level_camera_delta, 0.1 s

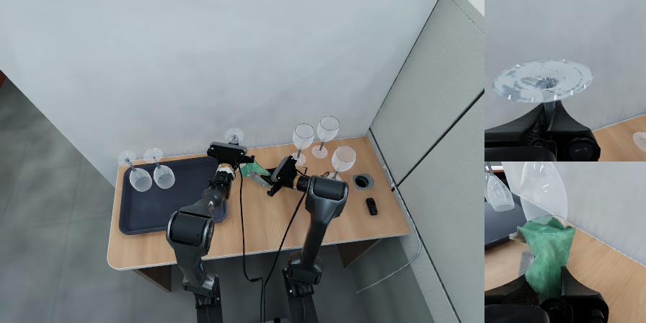R 65 985 568, -76 42 49, 55 1 84, 26. L -45 843 624, 21 16 96, 98 0 -21, 7. Camera 1047, -2 84 54, 100 3 0

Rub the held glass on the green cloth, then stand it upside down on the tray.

R501499500500500500474 L513506490497539502493
